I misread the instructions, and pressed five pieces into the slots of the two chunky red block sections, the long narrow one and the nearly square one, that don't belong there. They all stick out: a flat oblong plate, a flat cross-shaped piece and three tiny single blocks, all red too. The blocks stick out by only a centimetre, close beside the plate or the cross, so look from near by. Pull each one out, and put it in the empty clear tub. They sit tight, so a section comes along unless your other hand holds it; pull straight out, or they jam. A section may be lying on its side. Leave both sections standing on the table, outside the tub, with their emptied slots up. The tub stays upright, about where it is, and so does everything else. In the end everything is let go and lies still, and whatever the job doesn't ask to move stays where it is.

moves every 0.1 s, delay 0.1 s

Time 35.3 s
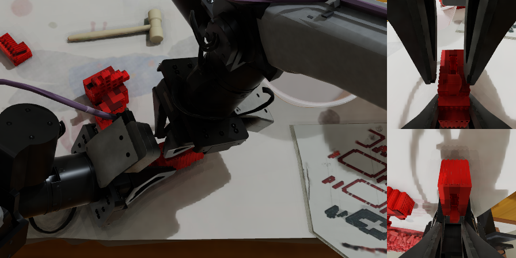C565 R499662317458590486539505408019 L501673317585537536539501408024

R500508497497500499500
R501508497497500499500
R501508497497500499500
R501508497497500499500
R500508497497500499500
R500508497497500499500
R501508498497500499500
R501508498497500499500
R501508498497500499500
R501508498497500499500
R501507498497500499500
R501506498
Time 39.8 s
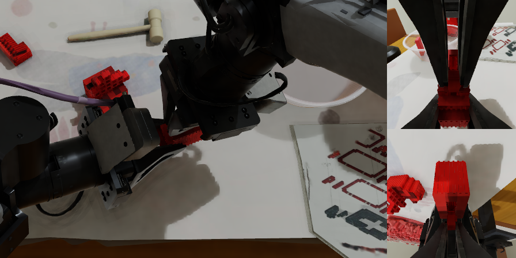C565 R501653318459591494539511409007 L503662320589522539538511408024

R488486504503498507494 L490542488483498511490
R488486505503499507494 L490542488483498510490
R488486504503499507494 L491542488483498510490
R488487504503499507494 L491542487483498510490
R488487504503499507494 L491542487483498510490
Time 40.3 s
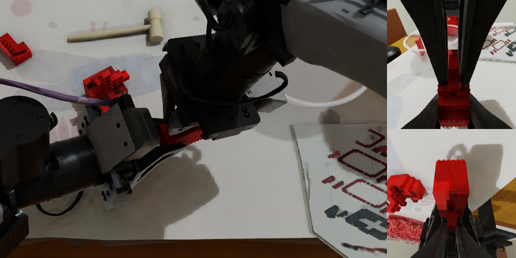C565 R501652318459591494539511409007 L503662320589523540538511408024

R488487504503499507494 L491541487483498510490
R490490504503499506494 L492535489486499509490
R499507501 L497513497495499504490
R504520498496500496494 L499503501
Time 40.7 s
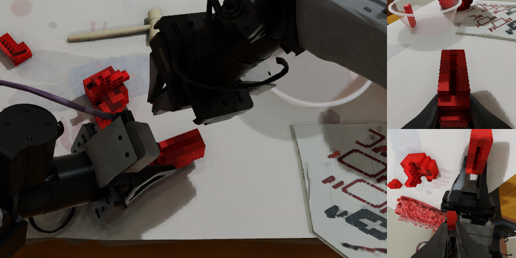C565 R496644320450587499539521411007 L501673317586537536539501408024

R505522498496501495494
R505522499496501495494 L501498502
R506522499496501495494 L502497502
R506522499496501495494 L501497502
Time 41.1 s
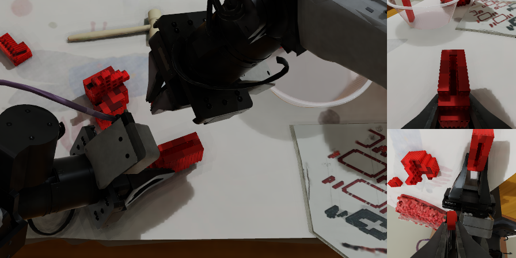C565 R496643319450586498539521411007 L500674317585539536539500408024

R506522499496501495494 L501497503
R506522499496501495494 L501497503
R506522499496501495494 L501497502
R506522499496501495494 L501497502
R505521499496501495494 L501497502
R505517499497501496494 L502497502
R504510499499501497494 L502497502
R504505500 L502497502
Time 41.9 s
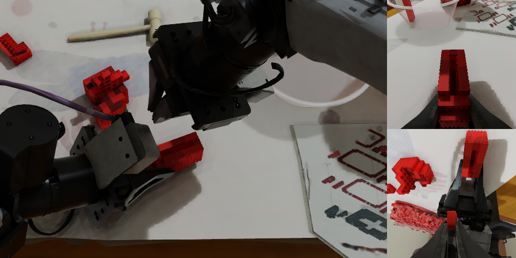C565 R497648319452588496540517410007 L500674317585539536539500408024

R503504500 L501497503
R503503500 L501497503
R503502500 L501497503
R503502500 L501497502
R511503504 L501498502
R520504509 L501500502
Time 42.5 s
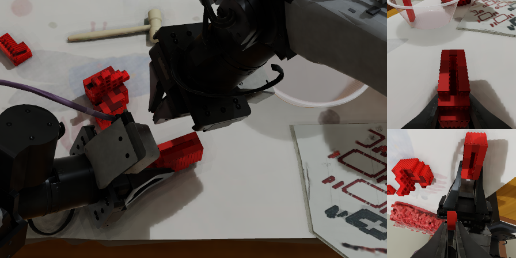C565 R497648319452588496540517410007 L500674317585539536539500408024

R531507514502502492494 L501501502
R540509519503503487494 L502501502
R538510516503502485494 L502500502
R539510518503502482494 L501501502
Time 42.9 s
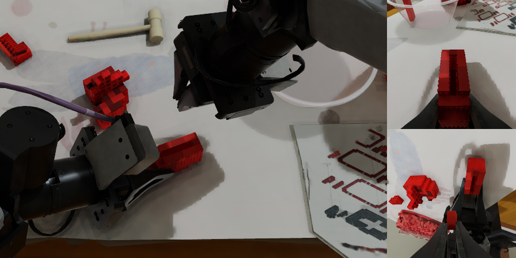C565 R504650324457590500539518410007 L500675317585538537540500408024

R541509521503502481494 L501502502
R541508522503502481494 L501503502
R544508522503502479494 L501503502
R546509522502502478494 L501503502
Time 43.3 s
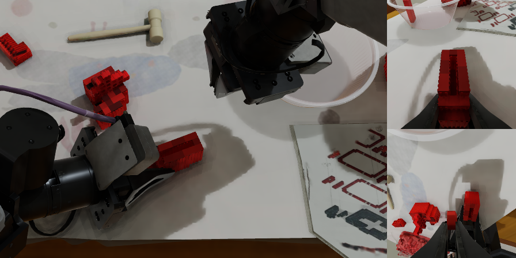C565 R515653330471596503539515409007 L500675317585537537540501408024

R544508520501501479494 L501503501
R546508521501501478494 L500503501499500500535
R548507520500500477494 L500503501499500500534
R546507519500500478494 L501503501499500500528
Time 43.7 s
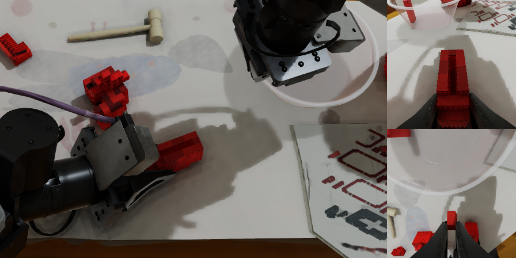C565 R527656337489599505539509409007 L500675317585537537540501408043

R544513517499500479494 L502502501
R542519515498500480494 L502501501
R533529511498500485494 L501501501
R524535507499500490494 L501501501
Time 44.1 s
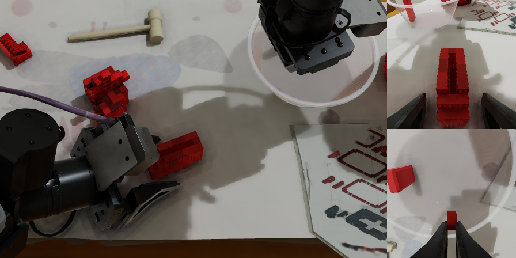C565 R538661343505600504540502408007 L500675317585537537540501408057

R516534505500500494494 L497495499
R512532502500500495494 L493488496
R509522503501500496494 L487479493
R509513503501500496494 L484469492
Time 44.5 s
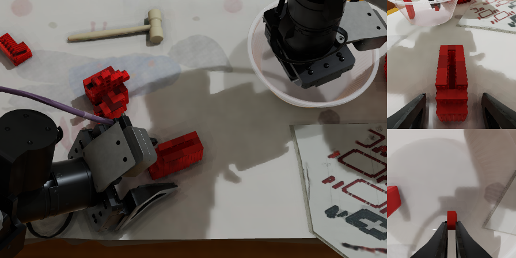C565 R541671344509600503541499409007 L499675316585539537540500408057

R508507502501501496514 L477467496501499499520
R509506501500501496513 L472472498499498500520
R509505498499501496510 L466478501497496501523
R509504497498501496500 L465482502495495501513
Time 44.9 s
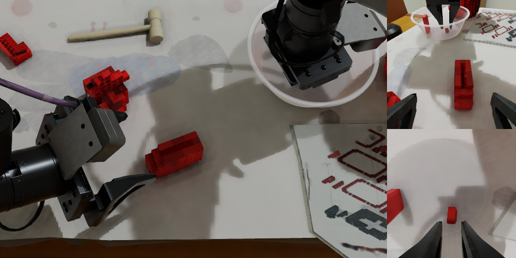C565 R541672345509599506541502409019 L491662318583535543545503411079

R510504496498501496500 L469487500494496501507
R510496496498501496500 L476491497494497501500
R510488495498501496500 L481494496494499501500
R507473495497501496500 L489498495495500500500
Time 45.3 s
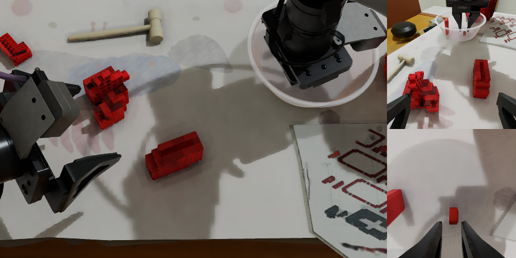C565 R541672346509599506541502409019 L481656321580536549552502414088

R504459497498501497500 L495499495497501500500
R502458499 L501499496
R491463495496500502505 L502496497
R480467490493499505505 L502495498
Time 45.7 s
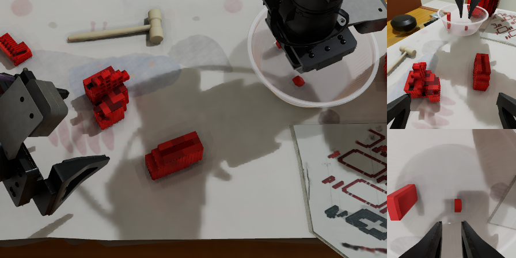C565 R540665347509599505541501409019 L478657320578539548553498415088

R471468491492498508500 L502494499502503499500
R462477489490497509505 L502493499502503499500
R460488485487496509505 L502493499502502499500
R460495483485497509500 L502493500
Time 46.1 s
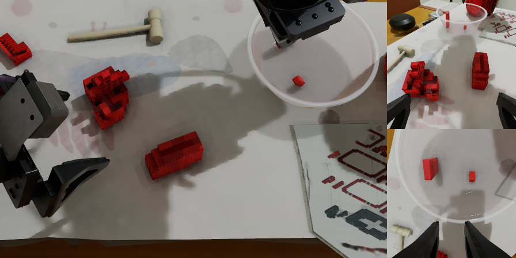C565 R532654349500600506544505411025 L478657319579540548553498415088

R459496483486498509500 L502493501502502499500
R457495485487498510500 L502493501502502499500
R457495486487498510500 L502493501502502499500
R456498487487498510500 L502492501502501499500
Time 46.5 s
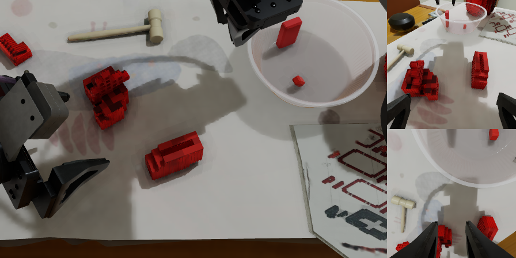C565 R516652348487599496550503413028 L478658319579540547552497415088

R457502487486498510500 L502492501503501499500
R458503486486498510500 L502492501503501499500
R458507485486498510500 L502493501502501499500
R460508485486498510500 L502493501
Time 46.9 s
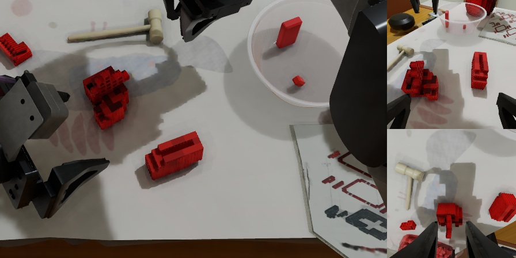C565 R503651349476597489553503415028 L478658319579540547552498415088

R464509485487498509500 L502493501
R476507487489499506500 L502493501
R482507484490500503500 L502494501
R486507484492500501500 L502494501
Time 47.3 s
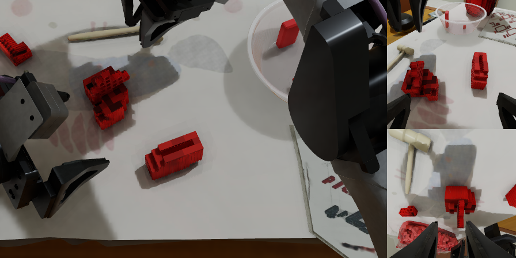C565 R490654348466592481556503417028 L478657319579540547552498415088

R486508484493501501500 L502494501
R486509486494501500500 L502493501
R490509489494501500500 L502494501
R492508491496501499500 L502494501
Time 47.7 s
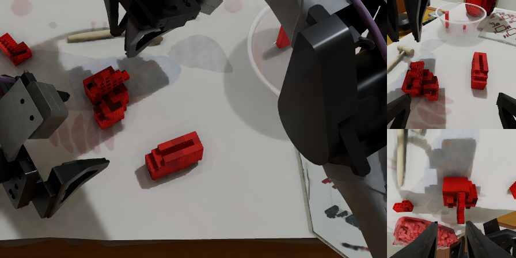C565 R486655345464590477557502418028 L478657319579540547552498415088

R493509491496502499500 L501495501
R493509491496502499500 L501495501
R492509489496501499500 L502495501
R492505490497501499500 L502495501
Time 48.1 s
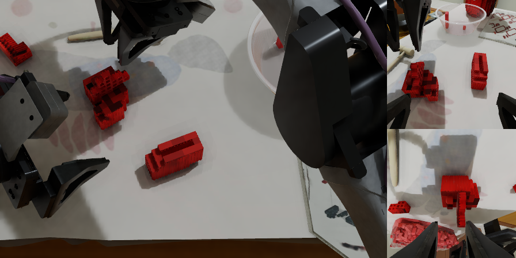C565 R484657343464590476557501418028 L478657319579539547552498415088

R494503492 L502495501
R497502493497502499500 L501495501
R499501494497502499500 L501495502
R500501494497502499500 L501495502
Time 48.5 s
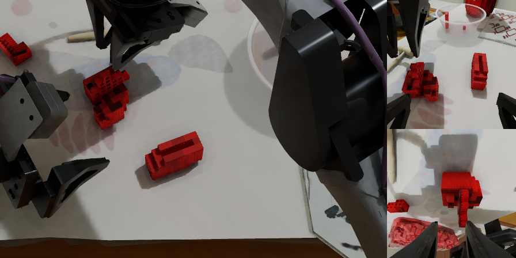C565 R482658343464590476557501418028 L478657319579539547552498415088

R501500494497502499500 L501496501
R501499494 L501496501
R500498495 L501496502
R500496495 L501496501
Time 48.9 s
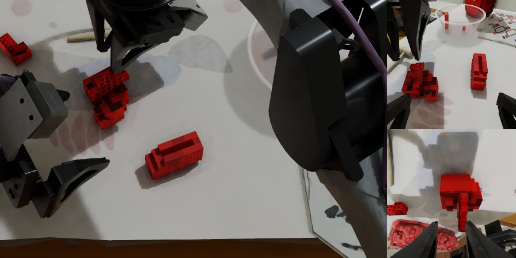C565 R482659342464590475557500418028 L478657319579539547552498415088

R500496495 L501496501
R500496495 L501496502
R500496495 L501496502
R500496495 L501497501
R500496495 L501497501
R500496495 L501497501
R502497492499501500507 L501497501
R504497490500500501507 L501497502
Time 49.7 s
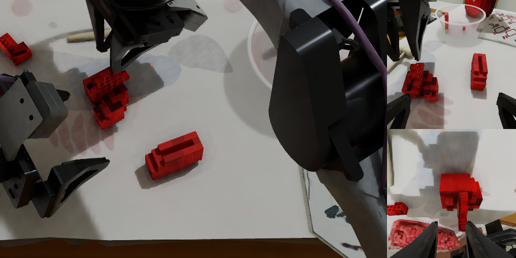C565 R482660342464590475556499417029 L478657319579539547552498415088

R502497490502500502505 L501497501
R495492496505500504500 L501497502
R489491501506500505500 L501497501
R488495501505500505500 L501497502
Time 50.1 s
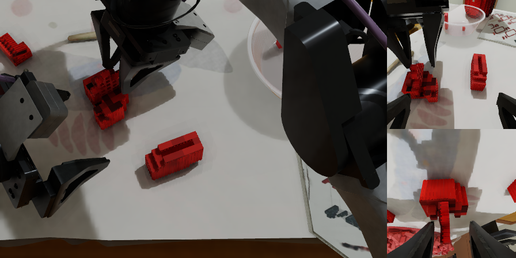C565 R484662338465589472556496417035 L478656319579539547552498415088

R489500500504500503500 L501497501
R491502498503500502500 L501497502
R491500500503500502500 L500498501
R492500500503500502500 L500498501
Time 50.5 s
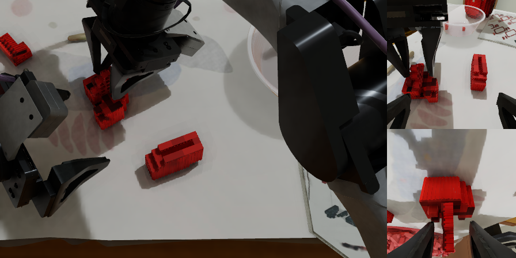C565 R481665337464589473556498417035 L478656319579539547552498414088

R495498501503501502500 L500498501
R497497501 L501498501
R498493501502500502465 L501498501
R498493501502500501465 L501498501
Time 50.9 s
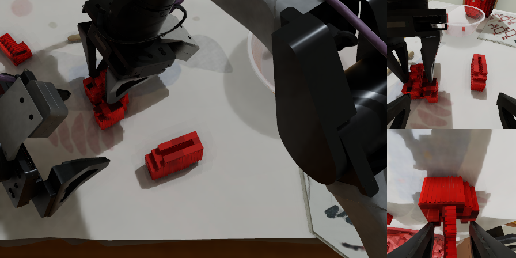C565 R480667337463589474556499417035 L478656319579539547552498414088

R499493500502500501486 L500498502
R499493500502500501494 L500498502
R499493500502500501494 L500498502
R500493500502500501494 L500498501
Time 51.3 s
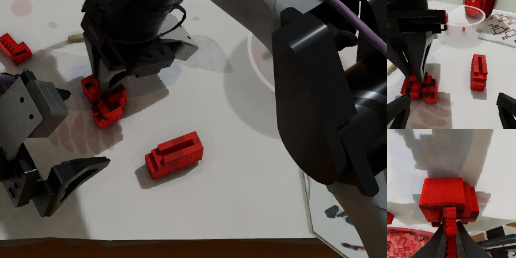C565 R480667337462589475555500417007 L478656319579539547552498414088

R500487500 L502497507
R499481500 L503495513
R510479501501501500494 L507498525
R518477503501502499494 L508505530
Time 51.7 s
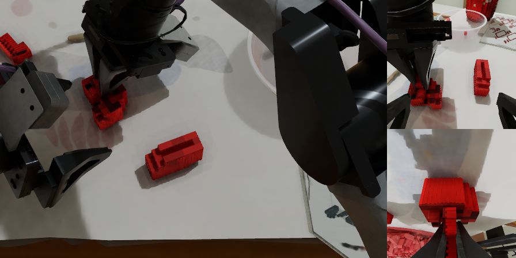C565 R480667337462589475555500417007 L479654321579537548552500414088

R519479503 L506510523
R524484503500502499494 L505508516
R528490504500502498494 L505506511
R528494503500502498494 L506506511
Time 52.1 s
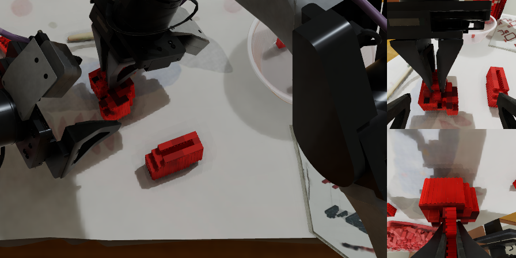C565 R483662337462589475554499416007 L481655330579538547552499414088

R520494502 L505505508
R512496502 L505508505
R506497504 L504511504
R505500504 L504514504
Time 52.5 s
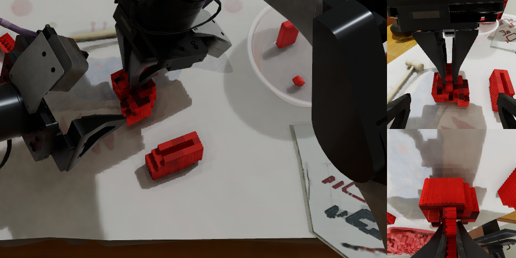C565 R489662336463589474551496414007 L483656332580538547551499414088

R504499505 L502511504
R504498505 L501510504
R504496505 L501510504
R504495504 L501513503
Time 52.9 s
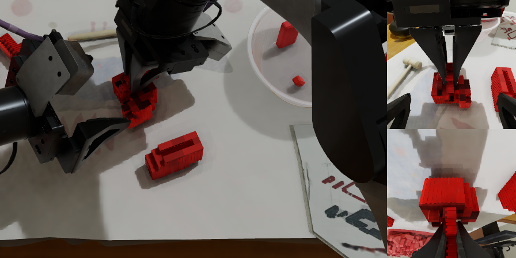C565 R489664336463589474552497414007 L483659332580538546550499414088

R504495504 L500512501
R504494504 L500509501
R504494504 L500506500
R504494504 L500507500
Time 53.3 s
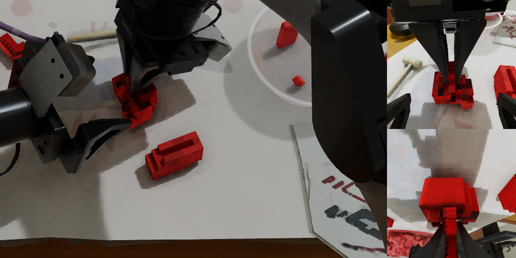C565 R489664336463589474552497414007 L483660333580537547551500414088

R504494504 L500508499
R504493504 L500508499
R504493505 L499508499
R504494505 L499508499
R504493504 L499508499
R504493504 L499508499
R504493504 L499508499
R504493504 L500508498
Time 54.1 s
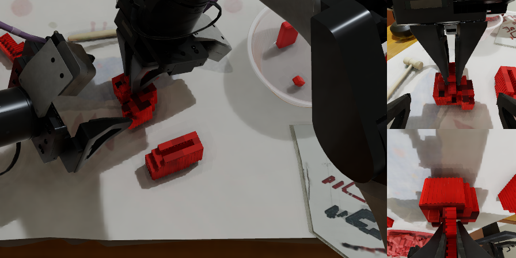C565 R489664336463589474552497414007 L483660333580537547551500414088

R504493504 L500506498
R504494504 L500504498
R503494503 L499503498
R502496503 L499503497
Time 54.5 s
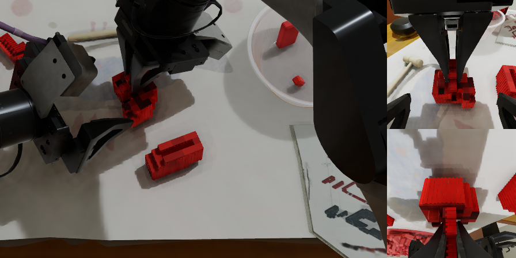C565 R489663336463589475552498415007 L484661333579538548552499414088

R502498502 L499503497
R502499502 L499503497
R502499502 L499503497
R502499502 L499503497
R502499502 L499503497
R502499502 L499503498
R502499502
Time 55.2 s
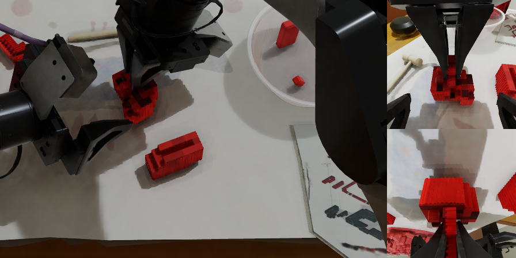C565 R489663337463590476553499415007 L483662333579538548552499415088

R501499501
hold
hold
hold
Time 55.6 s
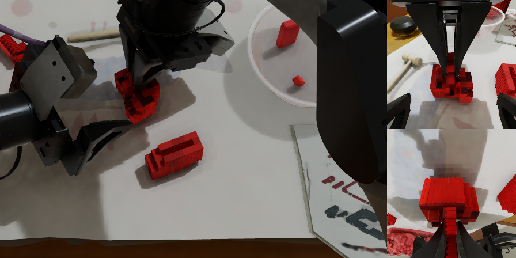C565 R490663337463590476552499415007 L483662333579538548552499415088

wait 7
L504505504
L509511509501499500500
L512514511
L513509514504499500500
L510498516506499499500
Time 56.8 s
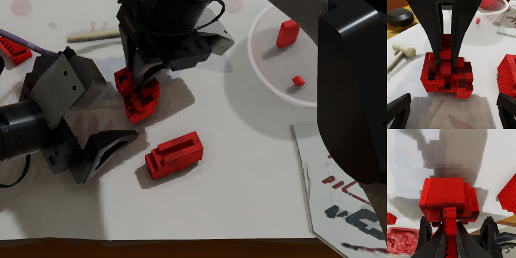C565 R490663337463590476552499415007 L485669332579541546552496415089

L508495516506499498500
L508496513505499498500
L508499511504500499500
L507498509503500499500
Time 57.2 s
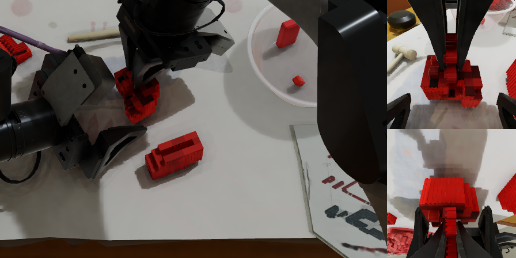C565 R490663337463590476552499415007 L487670335578540548553498415089

L507497510504500499500
L507498510503500499500
L508501509
L507500508
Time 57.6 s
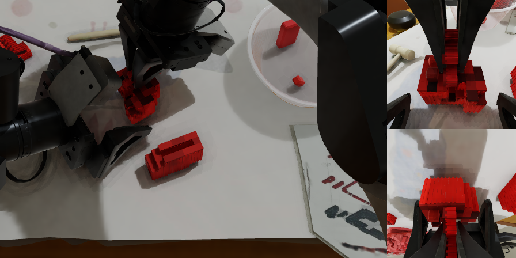C565 R490663337463590476552499415007 L489672336578539548553499415089

L505497507
L504495507503500499500
L503494507503500499460
L503495506503500499460
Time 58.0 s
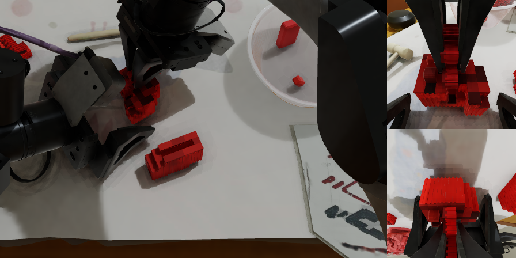C565 R490663337463590476552499415007 L489673336578539548553498415089

L503495506503500499460
L504495505502500499460
L503495505502500499460
L503495505502500500460
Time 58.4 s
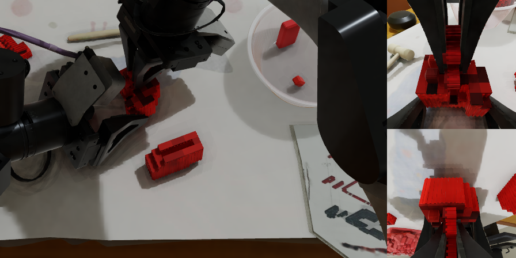C565 R490663337463590476552499415007 L489673337578539549553499415056

L503495505
L503495505
L503495505
L503495505
L503495505
L503495504
L503495504
L503495504
L503495504
L503495504
L502495504
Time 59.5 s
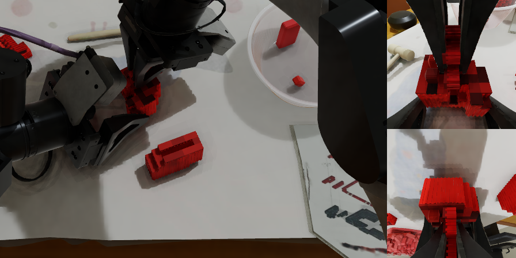C565 R490663337463590476552499415007 L490673337578539549553499415055

L502495503
L501495503
L501496502
L501496502
L501496502
L501496502
L501495502
L501496502
L501496502
L501496502
L501496502
R497492500501500502507 L501496502
R494483501502500504500 L501496502
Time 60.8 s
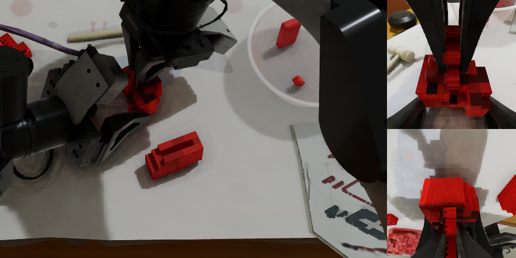C565 R491662338463590476552499415007 L490673337578539549553499415055

R493474502504499505500 L501496502
R492466503506499506500 L501497501
R491459502508499507500
R490453502509499508500 L499503497
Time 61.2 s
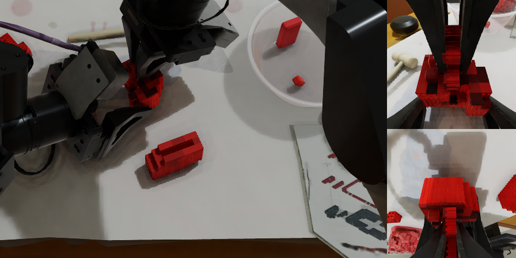C565 R491660339463591480552502414008 L490670339579536550553502415055

R490449501510499508500 L498508494496500501490
R490448500510499509500 L497515491493500502490
R485446497511499509500 L495522489490500503490
R481443494512499509500 L494528487487499505490
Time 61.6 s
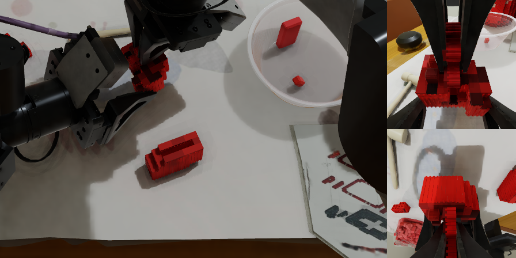C565 R492653340464592487552508415008 L492663341581527552552508415055

R478441491513499510500 L492535485485499506490
R475439488513498511500 L491541484483498507490
R473437486513497513500 L490548483480498508490
R471436484512496514500 L489555481477497509490
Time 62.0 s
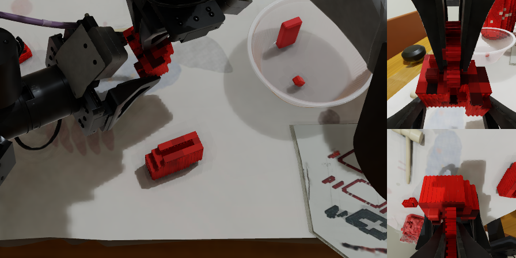C565 R493646341466594495550513415008 L493657343583520553551513415055

R471443484510496515500 L488561480474497510490
R471449484507495515500 L487567479472496511490
R470453484505494516500 L487572479470496511490
R470455485504494517500 L486574479469496512490
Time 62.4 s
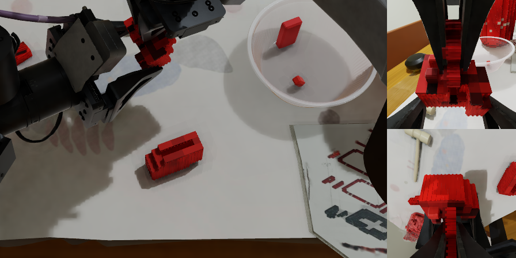C565 R493641340469595502550518415008 L494652343584514553550518415055

R470456485504494517500 L486574479470496512490
R470456485504494517500 L486574479470496512490
R471456485505494517500 L486573479470496512490
R471456486504494517500 L486573479470496512490
R471457486504494516500 L487573479470496512490
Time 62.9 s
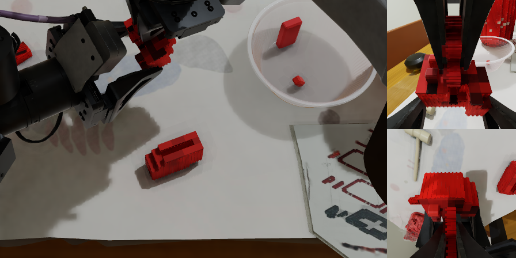C565 R493641340469595502550518415008 L494653343584515553550517415055

R471457486504494516500 L486573479470496512490
R474460489505495514500 L487567480473496511490
R485475498503498510500 L490545484482497507490
R484476498503498510500 L490546484481497508490
